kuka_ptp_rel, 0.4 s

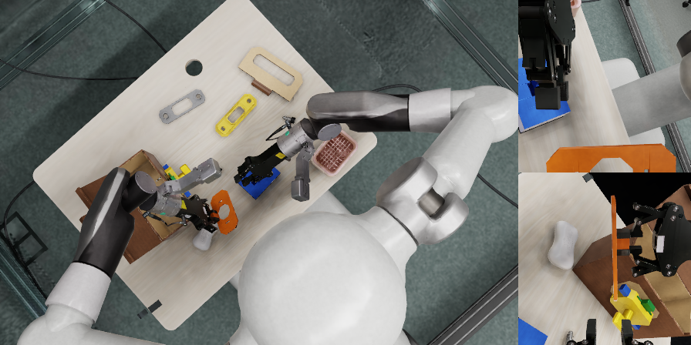R joints 6 58 -49 -109 -25 -27 19, 254 -34 165, 11 89 -44, 60 30 74, 22. L joints -81 35 115 -91 -43 26 -66, 237 85 159, -56 -30 -78, -82 31 47, 14. Camera 182 -22 1421, 5 -4 -100, -67 -74 0

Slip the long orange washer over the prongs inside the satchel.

R: PTP_REL {A1 0.01, A2 -0.03, A3 0.01, A4 0.03, A5 0.05, A6 -0.01, A7 0.03}
R: GRIP(21.9)
L: PTP_REL {A1 -1.19, A2 -4.29, A3 3.58, A4 4.87, A5 -3.68, A6 -4.82, A7 -0.76}
L: GRIP(0.0)
